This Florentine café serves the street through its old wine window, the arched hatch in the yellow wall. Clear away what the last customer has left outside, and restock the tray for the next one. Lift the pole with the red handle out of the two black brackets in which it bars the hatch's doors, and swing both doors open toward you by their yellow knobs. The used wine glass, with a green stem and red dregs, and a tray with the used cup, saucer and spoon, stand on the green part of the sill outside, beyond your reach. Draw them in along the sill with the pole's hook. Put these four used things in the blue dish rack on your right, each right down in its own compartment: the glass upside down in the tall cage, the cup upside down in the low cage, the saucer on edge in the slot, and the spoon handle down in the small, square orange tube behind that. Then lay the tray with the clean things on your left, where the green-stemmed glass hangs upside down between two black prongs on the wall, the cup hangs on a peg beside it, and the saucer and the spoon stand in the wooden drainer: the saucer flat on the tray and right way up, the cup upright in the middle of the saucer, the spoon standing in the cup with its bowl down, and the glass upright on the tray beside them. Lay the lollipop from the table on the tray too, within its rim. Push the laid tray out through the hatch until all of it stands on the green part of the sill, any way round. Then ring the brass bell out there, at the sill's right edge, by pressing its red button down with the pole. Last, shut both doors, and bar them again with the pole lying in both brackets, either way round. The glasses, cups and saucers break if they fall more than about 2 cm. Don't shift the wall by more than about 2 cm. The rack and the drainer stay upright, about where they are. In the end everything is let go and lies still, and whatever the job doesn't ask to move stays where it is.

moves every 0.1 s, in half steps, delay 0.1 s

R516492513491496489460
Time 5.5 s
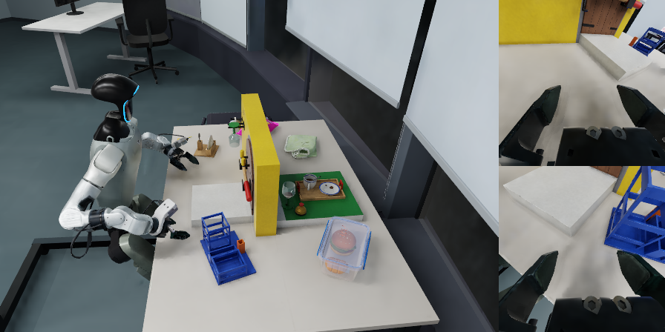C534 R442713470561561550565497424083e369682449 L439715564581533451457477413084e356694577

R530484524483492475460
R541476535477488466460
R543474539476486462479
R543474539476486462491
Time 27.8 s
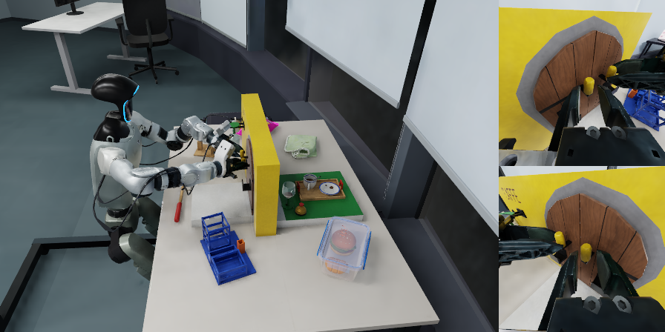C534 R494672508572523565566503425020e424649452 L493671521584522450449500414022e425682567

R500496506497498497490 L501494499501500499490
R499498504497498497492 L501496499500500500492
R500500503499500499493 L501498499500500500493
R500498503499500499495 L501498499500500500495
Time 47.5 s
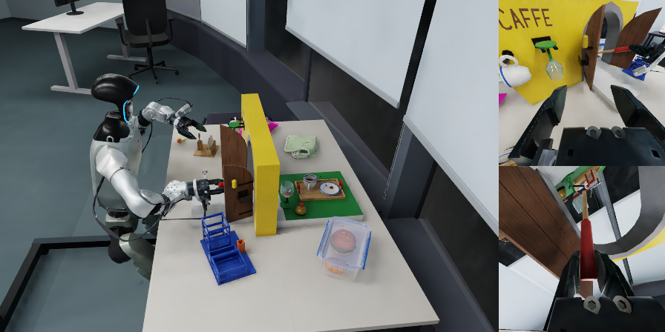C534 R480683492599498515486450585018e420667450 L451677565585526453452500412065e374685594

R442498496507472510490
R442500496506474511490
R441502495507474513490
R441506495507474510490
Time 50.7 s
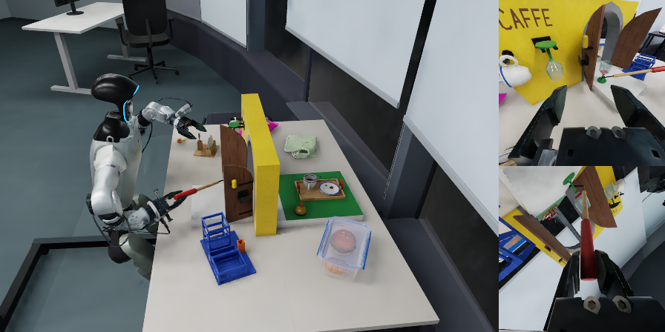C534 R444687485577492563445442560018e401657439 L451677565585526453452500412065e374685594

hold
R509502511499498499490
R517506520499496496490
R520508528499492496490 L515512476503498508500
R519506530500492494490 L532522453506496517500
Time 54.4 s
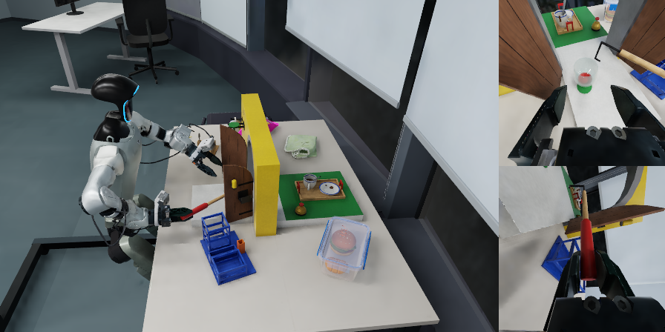C534 R453698472597512522518406473018e397655439 L471694527579558481476500403065e421684573

R517492511516502507490
R518490513516502507490
R520490514516502507490
R520490514517502508490
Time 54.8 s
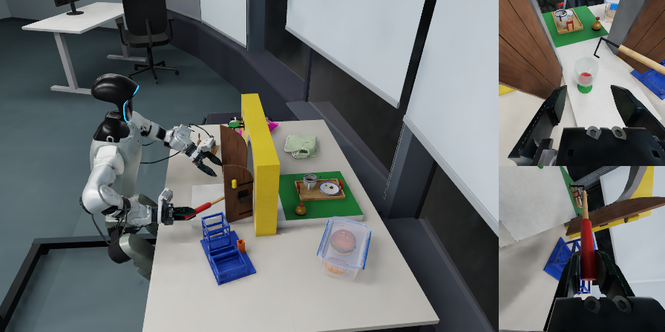C534 R455698473597516520523409466018e398654439 L471694527579558481476500403065e421684573

R518490513516502507490
R513490510511500503490
R507490507506498500490
R504490507
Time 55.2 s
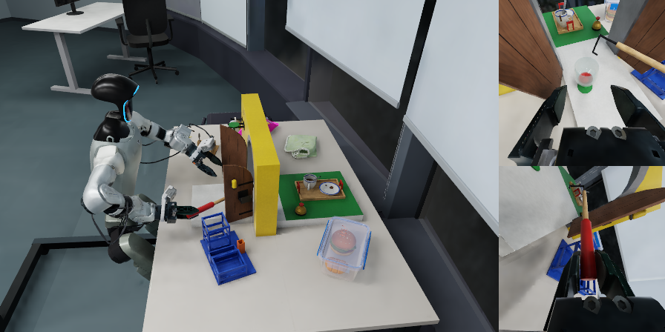C534 R456699474596520520526412461018e398654439 L471694527579558481476500403065e421684573

R506488506
R506488506
R504490504
R501494504
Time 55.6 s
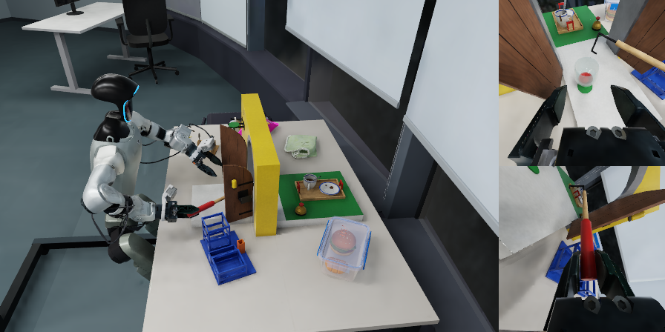C534 R457697474596518521526412460018e398653439 L471694527579558481476500403065e421684573

hold
hold
hold
hold
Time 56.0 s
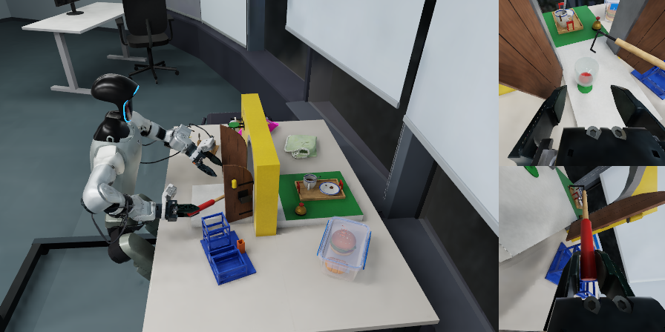C534 R457697475596518521525412460018e398653439 L471694527579558481476500403065e421684573

hold
L516512498
L530520496
L538524498
L534522500
L528518500503500500500
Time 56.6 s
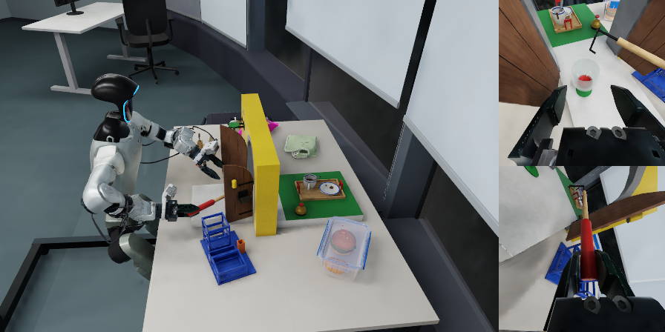C534 R457697475596518521525412460018e398653439 L475697526578559480475499403065e421684572

L523514500
L520512500
L517510500
L517508500
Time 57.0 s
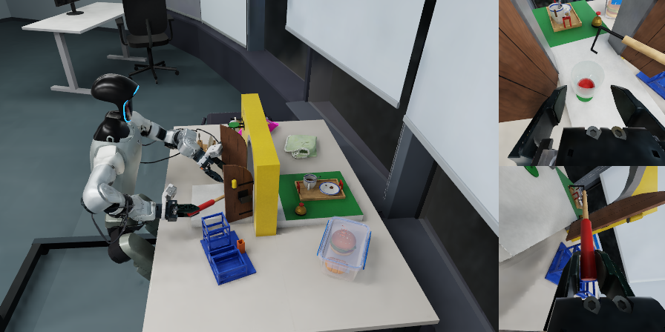C534 R457697475596518521525412460018e398653439 L478700525578559479475500403065e422684571

L517508500
L517508500
L513504501501498499460
L508500500501498499460e501506490
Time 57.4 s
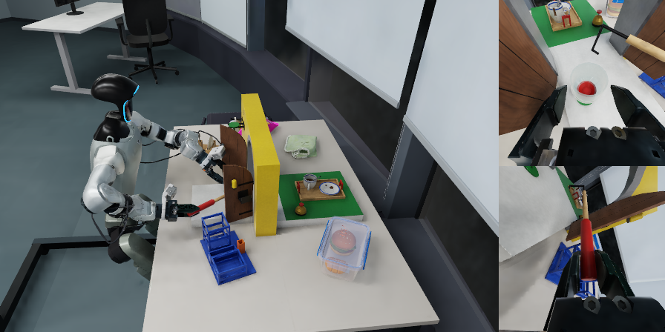C534 R457697475596518521525412460018e398653439 L480701525578559480475500403052e422684570

L506498500501498499460
L504498504501498499460
L504498507501496499460
L503498506501498499460
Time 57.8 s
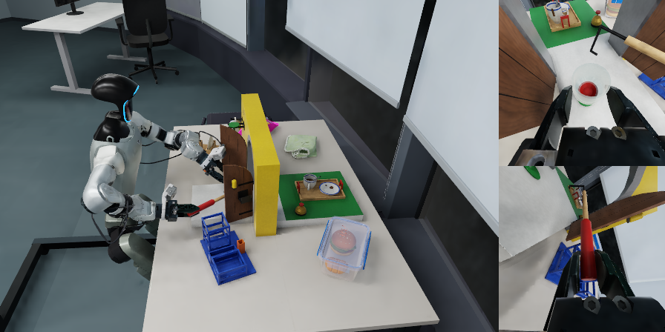C534 R457697475596518521525412460018e398653439 L480701524578559479474500403047e422684569

L503500506
hold
hold
hold
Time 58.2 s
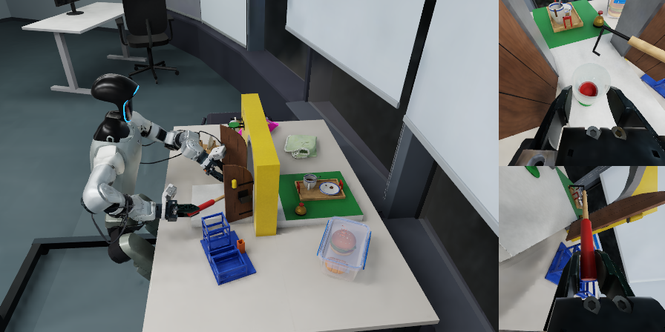C534 R457697475596518521525412460018e399654439 L481701525578559481475501403047e422684569

hold
R524498518504508501490 L499476499
R546494536507516504490 L499452499
R544496535506516506490 L497452497
R544500532503518508490 L479462496496512496490
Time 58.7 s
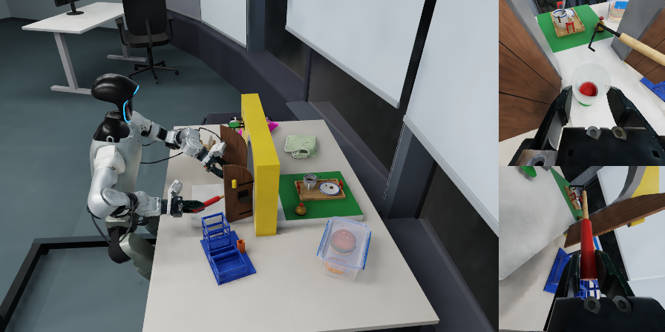C534 R463696480597518516524414455018e403660440 L481695525579558482476502403047e423683570

R551500536503520508490 L463470497497520492490
R544498535504516507490 L465472496496520490490
R543498525500516506490 L451490502494524492490e469524529
R550494524501518504490 L436506516494526492490e448536544
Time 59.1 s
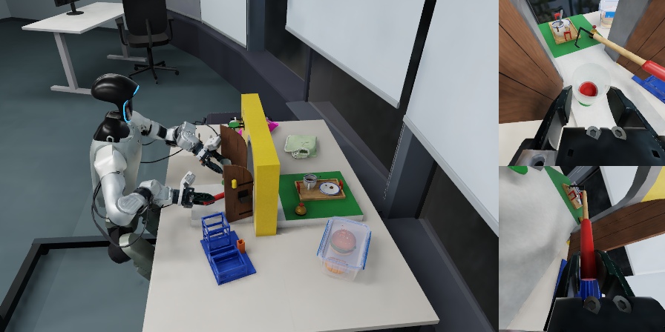C534 R470696486597523508524416451018e412671446 L476692526579555473467501406047e420683575

R551490534506516503490 L437508525496526490490
R550492526504520504490 L447498534496520487490
R550492526504520504490 L451500544493516490490
R551490534504518504490e553512563 L452500554493512493490
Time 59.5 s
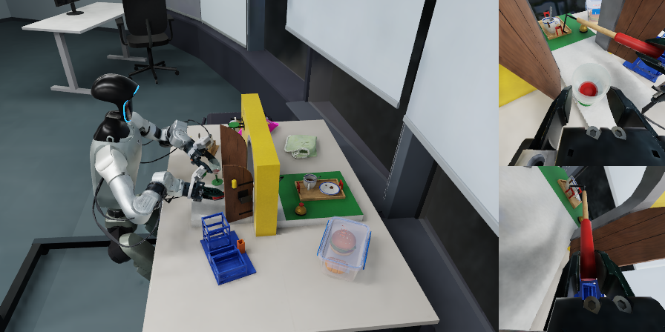C534 R478696494597526501522419446018e420676455 L465696534577551462456500410047e409687583

R554488528503520503490e550500563 L461492560494510492490
R551490531504520504490 L469486562496508490490
R547496532506518506490 L477484564497506492490
R534492520504512501490 L488484544497504492490
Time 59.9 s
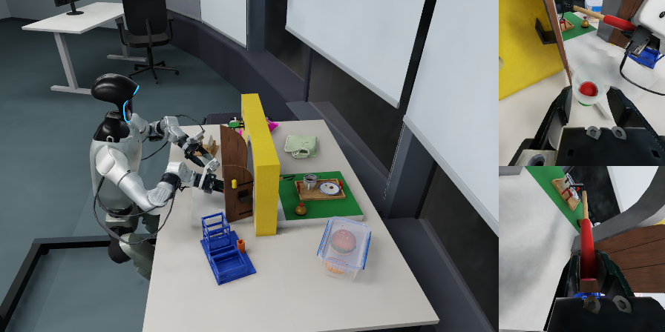C534 R487695500595530492520421442018e428678465 L458696545576549458452499412047e395686593

R521490507501508499490 L490486535499506493490
R509488503 L490492533499508496490
R506486508 L489496537500508497490
R504486507 L493494530499506499490
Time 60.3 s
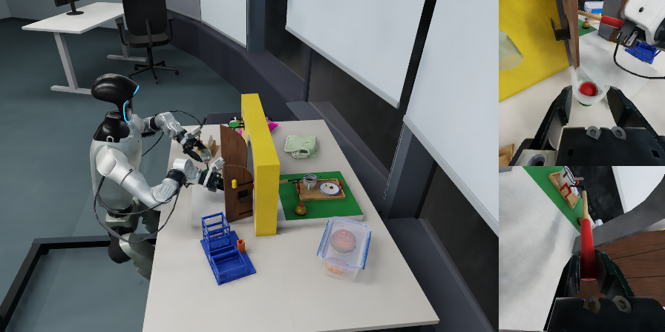C534 R488695500594531488518421442018e430678469 L456695551575548454448499415047e387683596

R504486510 L496496527499504499490
R504486510 L496498524
R503488506e506488500 L496500521500502500490
R503494503e504488496 L497500520500502500490
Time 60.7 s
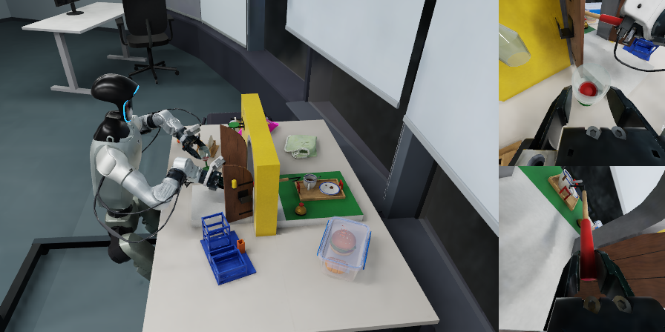C534 R489694501595529488517421441018e430677469 L455695555574547451445499416047e383681597

L496500521500504500490
L496502521
L499500516
L501500507
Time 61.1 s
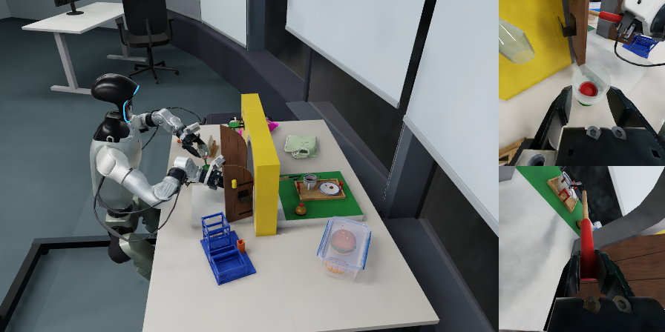C534 R489694501595529489517421441018e431676469 L454695557573547450444499417047e381680598

L501502504
L500502506
L499502504
hold
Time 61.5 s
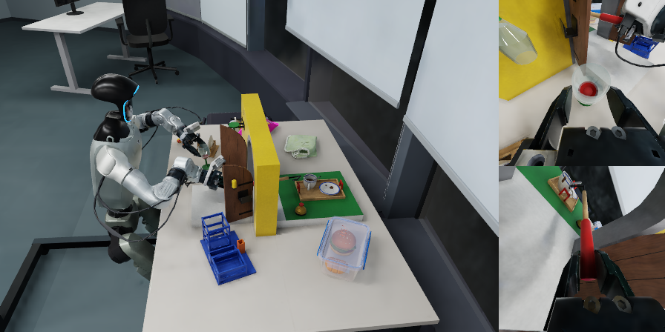C534 R489694501595529489517421441018e431676469 L454695558573547450444499417047e380680598

hold
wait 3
R513500501
R527504504499502499490
R537506505497504497490
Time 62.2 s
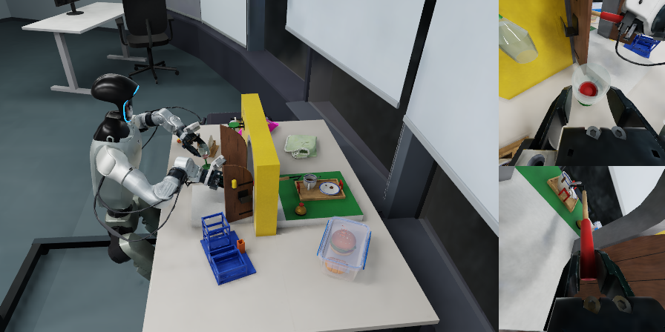C534 R491694501595529488517421441018e431675470 L454695558573547450444499417047e380680598

R538506507496506496490
R523514511493504496490
R509520514490506496490
R499522516487506496490
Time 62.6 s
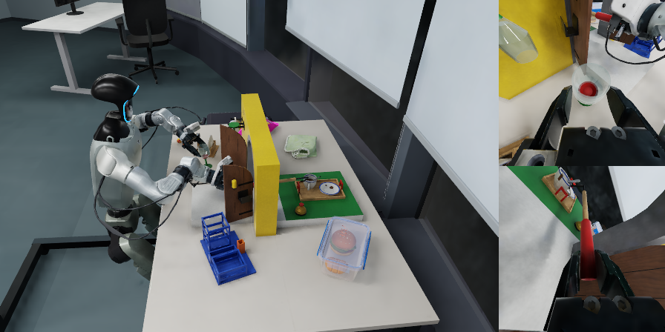C534 R495696503595527484514419443018e433675475 L454695558573547450444499417047e380680598

R496522516486506494490
R494524511484506496490
R494526511484506496490
R490516501490502499490
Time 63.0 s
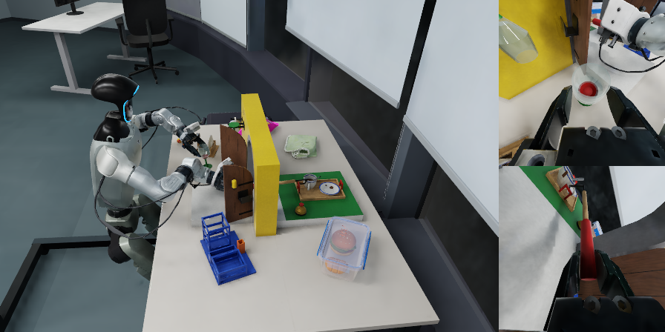C534 R494700506595524479510415448018e433677479 L454695558573547450444499417047e380680598

R486504489496496501490
R481496482500492503490
R479496485504490507490
R470498490511492508490
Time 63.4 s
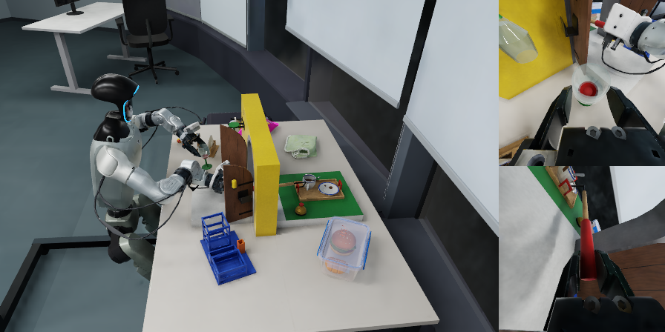C534 R492700503595524481512414450018e431678476 L454695558573547450444499417047e380680598

R465500490516494510490
R455502489521496513490
R450500488526498514490
R446496486528498514490
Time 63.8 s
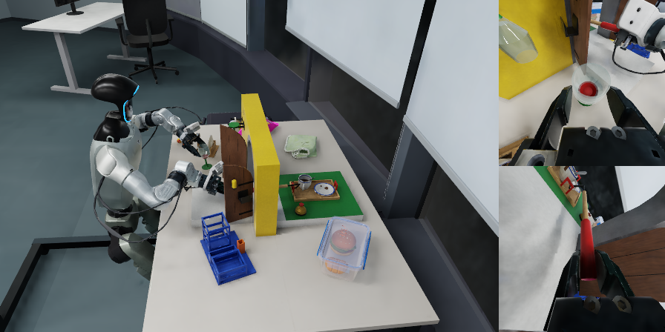C534 R486700500593532485518421441018e428680469 L454695558573547450444499417047e380680598

R446496489530498512490
R445496488528498514490
R446496489530498515490
R448498485527496512490
